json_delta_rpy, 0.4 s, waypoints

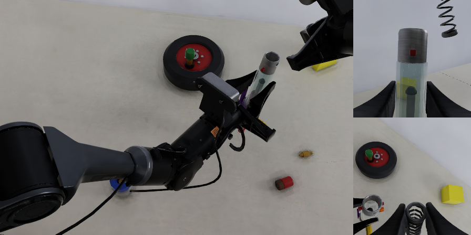R 417 -221 310, 64 24 -73, 58 -77 26, 21. L 394 -162 192, 78 -62 7, -62 -78 4, 30. Camera 10 -61 722, 48 7 -87, 14 -99 0

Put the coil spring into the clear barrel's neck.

{"right": {"position": {"x": -2.6, "y": 42.1, "z": 17.0}, "rotation": {"roll": 24.0, "pitch": 3.8, "yaw": -12.2}, "grip": 0.00}, "left": {"position": {"x": 0.0, "y": 0.3, "z": 0.0}, "grip": 0.00}}
